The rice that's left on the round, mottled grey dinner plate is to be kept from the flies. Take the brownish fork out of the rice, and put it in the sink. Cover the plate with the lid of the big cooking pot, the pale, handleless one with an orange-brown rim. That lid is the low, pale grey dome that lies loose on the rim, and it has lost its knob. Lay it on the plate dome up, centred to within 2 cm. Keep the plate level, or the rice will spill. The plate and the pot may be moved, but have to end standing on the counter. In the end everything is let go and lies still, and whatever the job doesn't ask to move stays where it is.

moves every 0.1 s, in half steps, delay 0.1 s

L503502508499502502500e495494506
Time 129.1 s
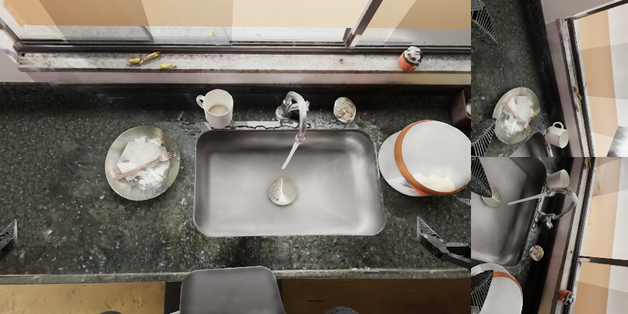C572 R604677279467559574592501540095e615673167 L384676277528556578594500467095e380677165

L508512533495510506500e481478524
L519530564489520512500e463458549
L540554588483532516500e452446574
L560582601478540520500e448442599
L581612603475546521500e452448619
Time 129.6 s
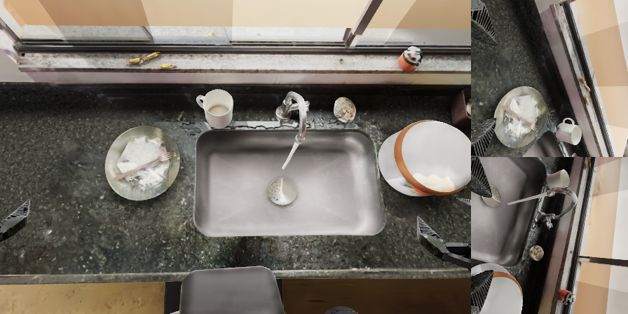C572 R604677279467559574592501540095e615673167 L388683291533565569587507452095e373670176

L601638591473552517500e461462631
L615656569472554515500e473478635
L618660541474552511500e485496628
L612646515476546508500e496508611
L591618498480536503500e501512584
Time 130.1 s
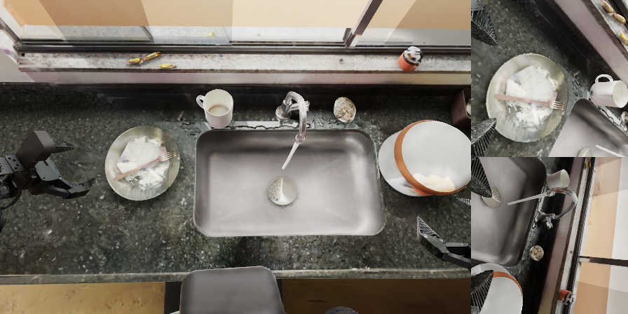C572 R604677279467559574592501540095e615673167 L416719310546582534554504416095e366663207

L557574494488522501500e503510551
L521532495495508502500e501504519
L503508499
hold
hold
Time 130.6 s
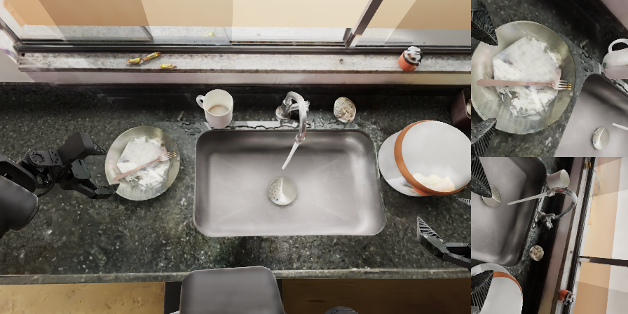C572 R604677279467559574592501540095e615673167 L423729309548584525546500411095e366665217

hold
L512508504500500500460
L524518510500500500460
L536530512500502500460
L539534511498502499469
L528526508498500499485
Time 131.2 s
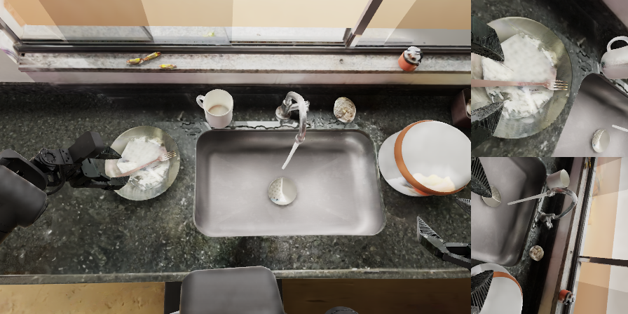C572 R604677279467559574592501540095e615673167 L429732312548584525545501411056e367665220

L519522507500500500493
L516522508
L518522505
L513516505
L509514505
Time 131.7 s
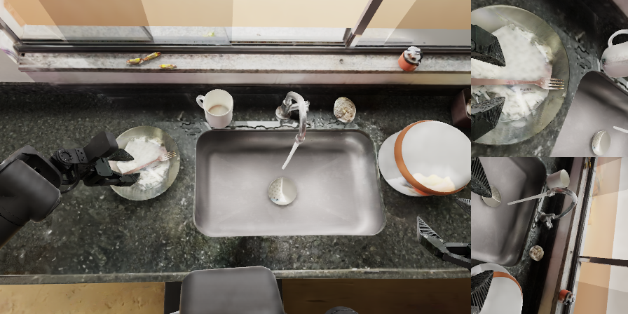C572 R604677279467559574592501540095e615673167 L434738314548584525545500411046e368667225

L507514504
L506512501
L506510501
L505510503
L505510503
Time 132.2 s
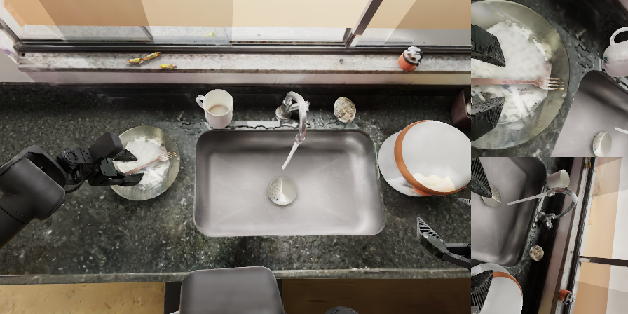C572 R604677279467559574592501540095e615673167 L435740314548584525545500411046e368667227

L504510502
L504506502500500500460
L502502501500500500460
L500500500500500500463
L499500502500498500482
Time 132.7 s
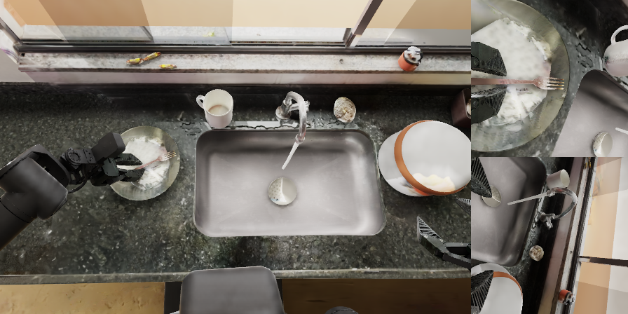C572 R604677279467559574592501540095e615673167 L436742314548584525545500411013e368668227

L500500500500498500493
L498500499500500500493
L498500499500500500493
hold
hold
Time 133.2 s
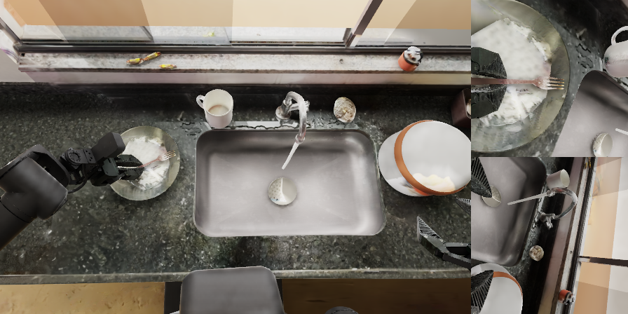C572 R604677279467559574592501540095e615673167 L436742315548584525545500411008e368667228

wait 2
L500488500
L500476500
L515458501
L530448500501498498493
L554460501503494499493
L568476499502492501493
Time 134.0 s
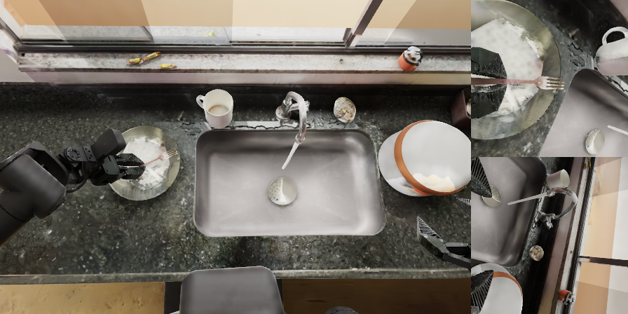C572 R604677279467559574592501540095e615673167 L440734314548584526549500413008e369666230

L571484494502496501493
L569484498502494501493
L570486496500492500493
L570488496500496500493
L566488498502494501493
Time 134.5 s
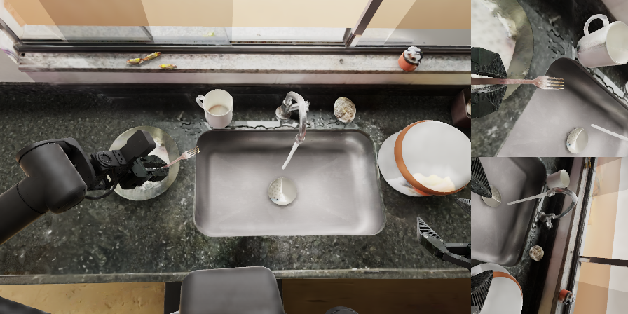C572 R604677279467559574592501540095e615673167 L458732312546584529554499416008e373666241

L570488496503492499493
L567488497503494499493
L567490497500494500493
L569490498500492500493
L564490497501494498493
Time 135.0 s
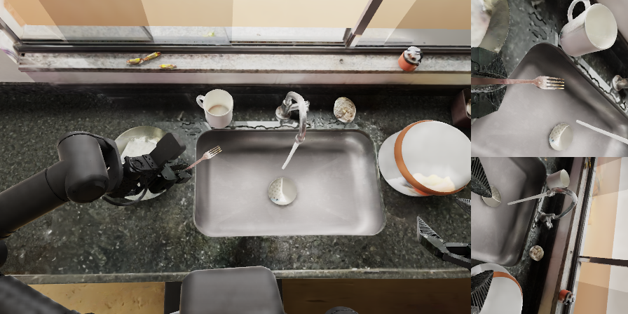C572 R604677279467559574592501540095e615673167 L475729310543584533561500421008e380666252

L539494498
L532494499500496500493
L531494501
L537494499500498500493
L526496502
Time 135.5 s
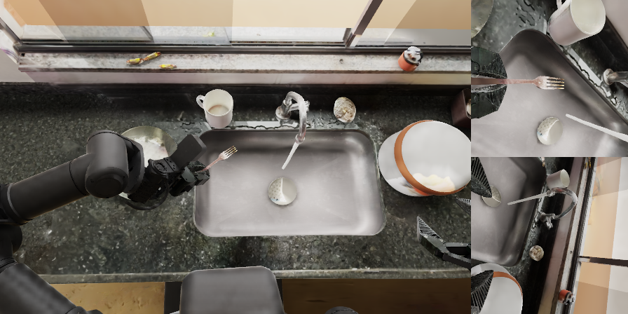C572 R604677279467559574592501540095e615673167 L484728310542584534564500423008e385666259

L522496500501498498493
L518496500
L514496498500498500493
L514498498
L513496500
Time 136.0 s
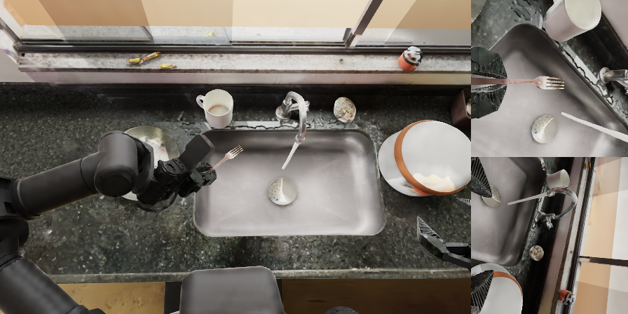C572 R604677279467559574592501540095e615673167 L488728309541584535565500424008e388666262

L512496502502498501493
L512496502
L509498500
L504498502
hold
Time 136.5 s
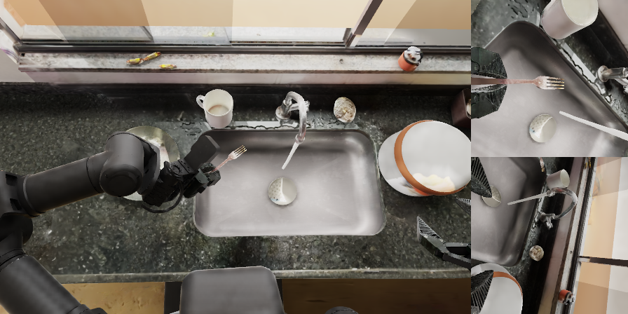C572 R604677279467559574592501540095e615673167 L490727309541584535565500424008e391668264

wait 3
L510520507500496500493e508512506
L532578517498492499493e527544521
L559652513496490500493e552584534
L578704489493490501493e573618533
L589714454493494501493e582630520
L583684432493496501493e574618505
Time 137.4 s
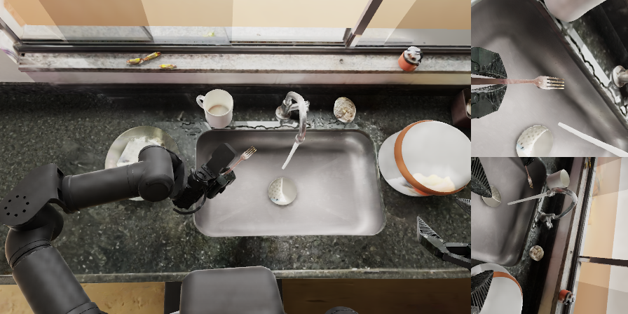C572 R604677279467559574592501540095e615673167 L503756314538583541571502430008e400681269

L559620438e552580495
L526552466e521536495
L505512491
hold
hold
